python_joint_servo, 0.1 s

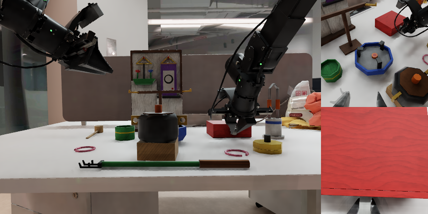R joints 11 129 91 -10 6 7, 567 -214 27, 65 1 -76, 1 -100 0, 10. L joints -13 85 52 6 25 15, 407 123 189, 66 -63 -42, -69 -72 0, 28. Camera -32 -14 118, 100 3 -3, 3 -100 -2
right.servo_j([0.184, 2.255, 1.592, -0.171, 0.113, 0.131])
right.gripper.move(0.010)
left.servo_j([-0.229, 1.486, 0.911, 0.106, 0.436, 0.259])
left.gripper.move(0.028)

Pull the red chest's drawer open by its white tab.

right.servo_j([0.193, 2.180, 1.459, -0.122, 0.119, 0.136])
right.gripper.move(0.000)
